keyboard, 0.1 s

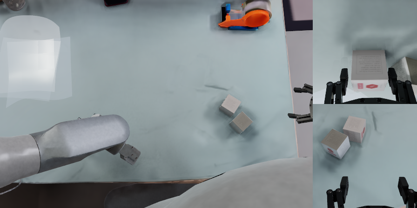R 389 883 251, -78 57 26, 31 0 95, 69. L -202 947 191, -36 91 22, -52 1 -85, 56. Camera 985, 0 96 27, 100 0 0

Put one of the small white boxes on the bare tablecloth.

L> d1 f2 s2 x1
